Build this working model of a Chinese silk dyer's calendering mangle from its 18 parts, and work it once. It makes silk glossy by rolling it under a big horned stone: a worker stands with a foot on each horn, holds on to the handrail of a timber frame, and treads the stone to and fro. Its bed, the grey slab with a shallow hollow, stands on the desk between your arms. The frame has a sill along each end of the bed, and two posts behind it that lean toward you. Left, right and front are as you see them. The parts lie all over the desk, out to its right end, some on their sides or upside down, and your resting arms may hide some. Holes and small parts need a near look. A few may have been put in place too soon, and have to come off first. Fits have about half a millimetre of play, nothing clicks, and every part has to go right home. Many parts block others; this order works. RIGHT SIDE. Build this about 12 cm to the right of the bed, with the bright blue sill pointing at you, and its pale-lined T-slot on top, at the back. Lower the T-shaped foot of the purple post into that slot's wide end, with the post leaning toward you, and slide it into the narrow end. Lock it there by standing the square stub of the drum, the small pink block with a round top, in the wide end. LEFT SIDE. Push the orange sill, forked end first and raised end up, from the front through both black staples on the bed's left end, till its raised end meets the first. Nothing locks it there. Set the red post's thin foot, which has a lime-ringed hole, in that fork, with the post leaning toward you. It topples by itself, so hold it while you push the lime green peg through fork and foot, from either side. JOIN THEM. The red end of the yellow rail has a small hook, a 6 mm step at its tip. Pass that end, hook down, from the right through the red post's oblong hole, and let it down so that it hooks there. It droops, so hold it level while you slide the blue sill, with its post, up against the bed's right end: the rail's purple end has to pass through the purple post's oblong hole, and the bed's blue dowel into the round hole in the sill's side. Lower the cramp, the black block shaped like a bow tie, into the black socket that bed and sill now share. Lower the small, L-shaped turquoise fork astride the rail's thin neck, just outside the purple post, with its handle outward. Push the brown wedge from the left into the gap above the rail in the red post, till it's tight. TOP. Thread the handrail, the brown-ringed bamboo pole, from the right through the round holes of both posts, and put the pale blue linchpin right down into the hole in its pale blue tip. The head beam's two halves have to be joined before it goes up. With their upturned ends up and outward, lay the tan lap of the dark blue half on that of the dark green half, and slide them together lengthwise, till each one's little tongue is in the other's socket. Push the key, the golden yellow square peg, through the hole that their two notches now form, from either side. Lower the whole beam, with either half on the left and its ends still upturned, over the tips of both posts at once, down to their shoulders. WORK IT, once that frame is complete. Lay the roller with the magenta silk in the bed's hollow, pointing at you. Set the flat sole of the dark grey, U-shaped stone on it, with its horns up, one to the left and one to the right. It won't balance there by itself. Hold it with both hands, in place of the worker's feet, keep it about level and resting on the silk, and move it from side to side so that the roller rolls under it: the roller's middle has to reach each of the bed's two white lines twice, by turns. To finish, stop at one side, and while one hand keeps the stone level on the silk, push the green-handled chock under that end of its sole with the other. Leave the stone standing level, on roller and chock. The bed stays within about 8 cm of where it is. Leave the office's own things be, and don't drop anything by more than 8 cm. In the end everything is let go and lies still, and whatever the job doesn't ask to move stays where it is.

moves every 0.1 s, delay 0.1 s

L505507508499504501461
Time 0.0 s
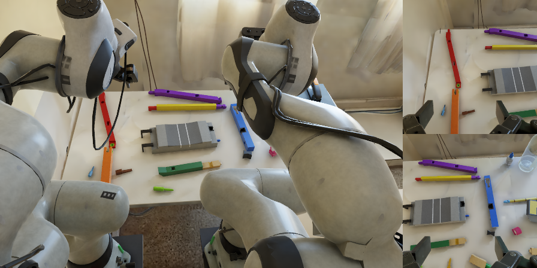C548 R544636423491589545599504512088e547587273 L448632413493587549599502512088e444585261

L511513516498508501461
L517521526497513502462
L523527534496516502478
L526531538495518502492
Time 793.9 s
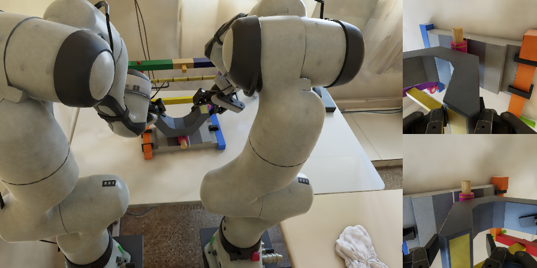C548 R512689448447585503416448486067e542559352 L476691444543578545418555484040e448559337

R499512508 L500503501
R499512508 L499503501
R499511507 L499502500
R499508507 L498502500
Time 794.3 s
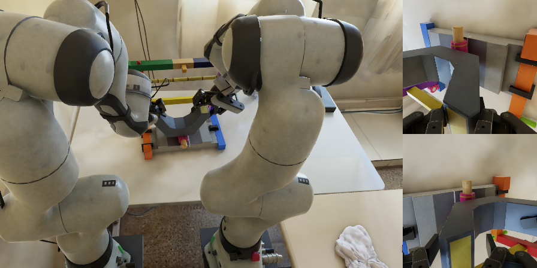C548 R512690449448585503416449484067e542560353 L476692445544577546418556484040e448559338

R500503506 L498502499
R500499505 L498502499
R501497502 L498502499
R501497500 L498502499
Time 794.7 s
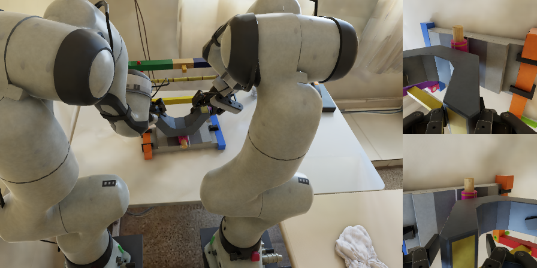C548 R512692451448585502416449484067e542560356 L476692445544577546418556484040e448560338

R501497498 L498502498
R501498497 L498502498
R500498497 L498502498
R500498497 L498502498
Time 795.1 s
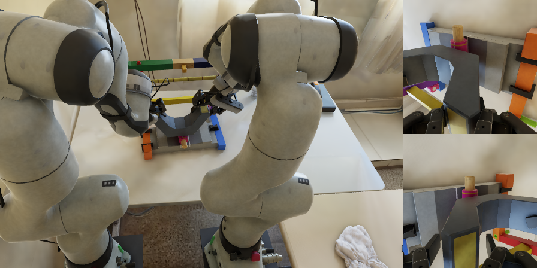C548 R512692451448585503416449484067e542561357 L476692445544577546418556484040e448560338

R499498497 L498502498
R499498497 L498502498
R500498497 L499502498
R500498497 L499502498
R500498497 L500502498
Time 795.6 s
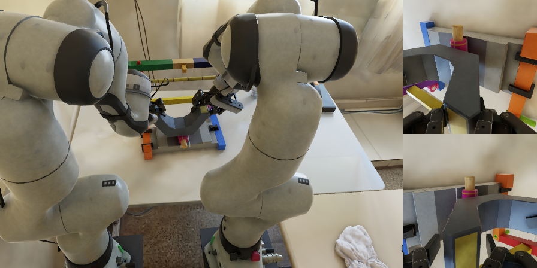C548 R512692451448585502416449484067e542560357 L476692445543577547418556484040e448560338

R500498498 L500502498
R500498498 L500502498
R500498498 L500502498
R501498498 L500502498
R501498498501500499460 L500502498
R501499498500500499460 L500502498
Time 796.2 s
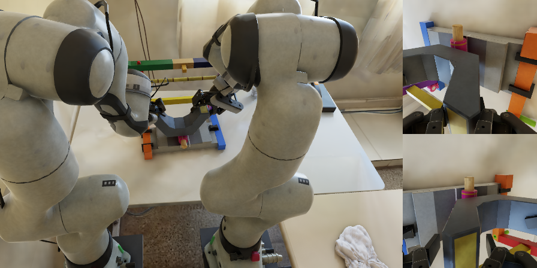C548 R512692451447585502416448484066e542560356 L476692445543577547418556484040e448560338

R501499498500500499460 L500502498
R501500499500500499460 L500502498
R500501500500500499461 L500502498
R500501500500500499461 L500502498
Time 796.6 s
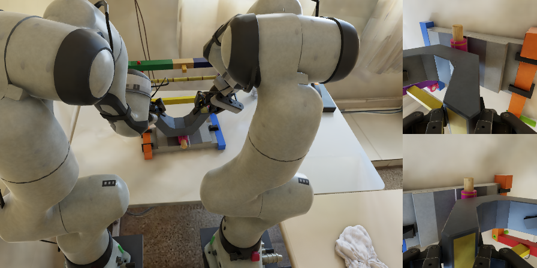C548 R512692451447585503416449484040e542560356 L476692445543577547418556484040e448560338

R500501500500500499461 L500502498
L500502498
L500502498
L500502498
L500502498
L500502498
L500502498
L500502498
L500502498
L500502498
L500502498
L500502498
L500502498
R493503499500499501490 L492502497500499501490
R486505498 L486503495
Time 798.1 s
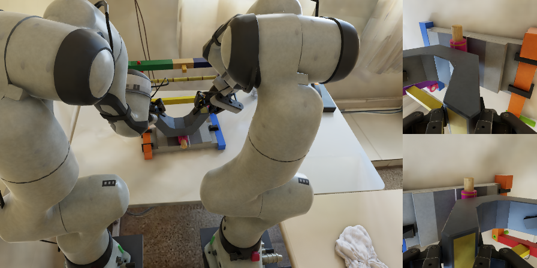C548 R512692450448585503416449483040e542560355 L476692445543577547418555484040e448560338

R482506498500498502490 L481503494500498502490
R483506498500498502490 L482503495
R482506498 L482502495
R482506497 L482502495
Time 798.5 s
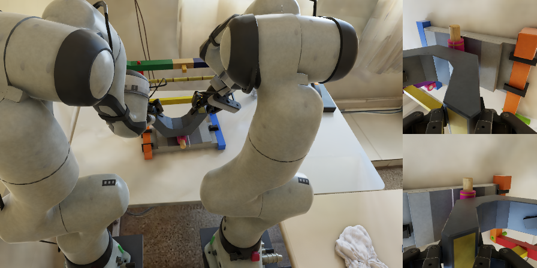C548 R509691450448586502416449482040e541560355 L473692444542578547418555483040e448559337

R482506497 L481502496
R481506497500500503490 L481502496
R481506497500500503490 L481501496
R481506496500501503490 L481501496
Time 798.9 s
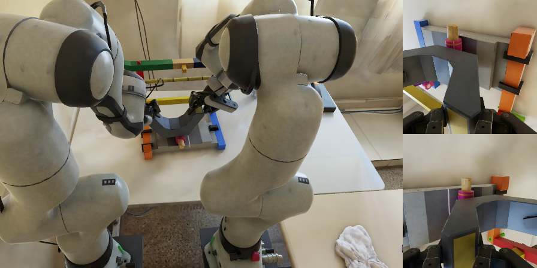C548 R506691450449586502416450481040e541560355 L471692444542577548418555483040e448559336

R483506496500501504490 L483501496
R486506497500501504490 L485501497
R489506497499501504490 L488501497
R490506498499501503490 L490501498
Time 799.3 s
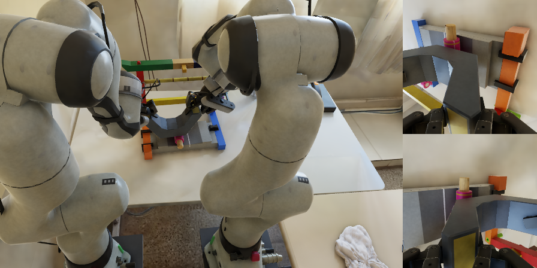C548 R504691449449586502416450481040e540560355 L468692443542577548418555483040e447559336

R491506498499501503490 L491501498
R491506498499501503490 L491501498
R491506498499501503490 L491501498
R491507498499501503490 L491501498
R491507498499501503490 L491501498
R497507499499501503490 L497501499
R504507500499501503490 L503501500
R516507503499501503490 L516502503
R529508505499501503490 L529502505
R540508508499501503490 L540502508
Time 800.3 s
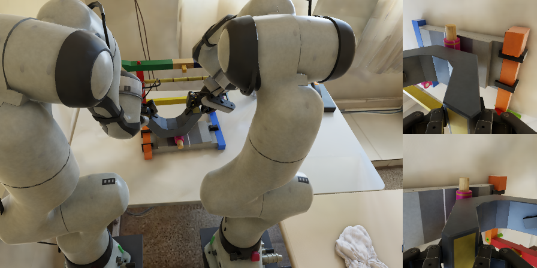C548 R505691450448586503416450481040e540560355 L469692443542577548418555483040e448559336

R546508510499500503490 L546502509
R545507510498500503490 L545502510
R539507510498500503490 L539502509
R532507509497499503490 L532502508
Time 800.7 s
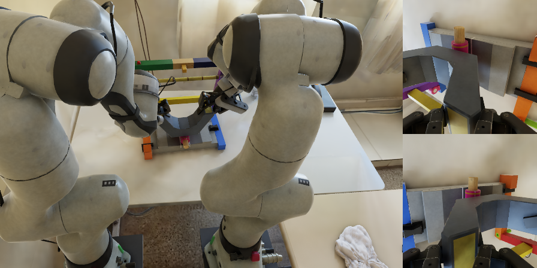C548 R517691451448585505416450481040e543560355 L481692445542578547417554484040e448560339

R521507507497499503490 L521502506
R516507507497498503490 L516502505
R514507506497498503490 L514502505
R514507507498498503490 L515502505
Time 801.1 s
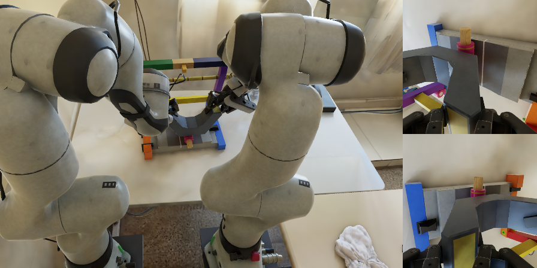C548 R524691452448585505416450482040e544560356 L488692446542578547417554484040e449561342

R515507507498498503490 L515502505
R515507507498499503490 L515502506
R515507507498498502490 L515502506
R515507507498498502490 L515502506
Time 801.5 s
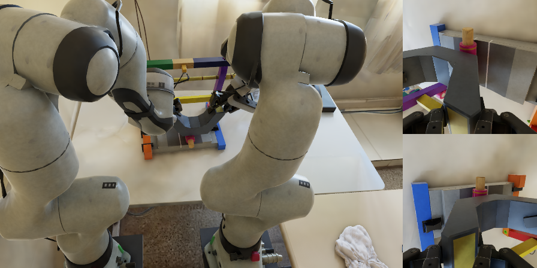C548 R526691453448585505416449482040e545560357 L491692447541578547417554484040e449561344

R513507507498498502490 L513502505
R510507506498498503490 L510502505
R507507505498498503490 L507502504
R505507505498498503490 L505502504
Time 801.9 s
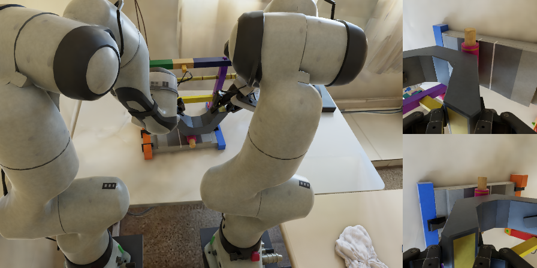C548 R529691453448585505416450482040e545561357 L493692447542578547417554484040e449561345

R505507505498498503490 L505503504
R505507505498498503490 L505503504
R505507505498498502490 L505503504
R505506505 L505503504
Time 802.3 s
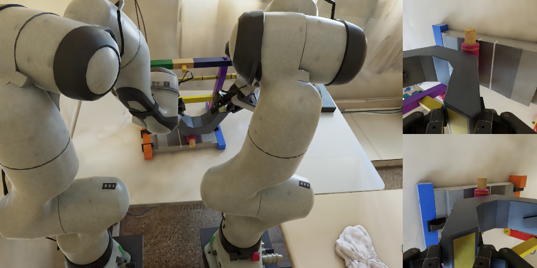C548 R529691453447585503417448482040e545561358 L493691447541578548417553484040e449561345

R504505505 L504504504
R504504505 L503504503
R503503504 L503504503
R503503504 L503504503
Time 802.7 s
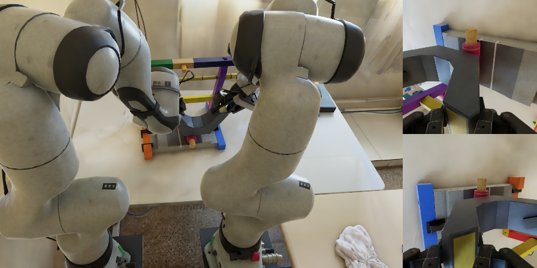C548 R529692453445583501418446482040e546562360 L494691447541578548417553484040e449561345

R503503504 L503504503
R498503503 L497504502
R493504502 L492505501
R483504500 L482505499
R472504498 L471505497
R462504496 L462506495
R456505494 L455506494
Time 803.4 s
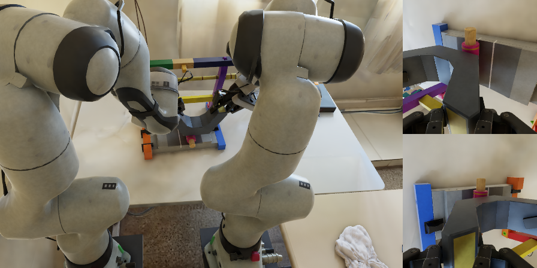C548 R527692453445584500418446481040e545562360 L492691447541578548417553484040e449561344

R454504493502502499490 L453505492
R455504492503503499490 L454505492
R459504493504504498490 L458505492
R464504493504504498490 L463505493
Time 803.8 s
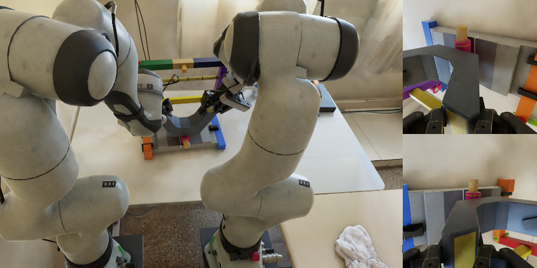C548 R516692452445583497419445481040e543561360 L480691445540578549417554483040e449560339

R469504494504504498490 L468505494
R478504496504504499490 L476504495
R481504496504504499490 L480504496
R482504497504504499490 L481504496
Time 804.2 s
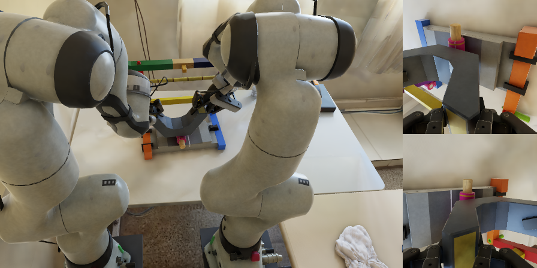C548 R509692450445584498418446481040e542561358 L473691444541577549417554484040e448559336

R482504497504504499490 L481504495
R481504496504503499490 L480504495
R481504496504503499490 L480504495
R481504496503503499490 L480504495
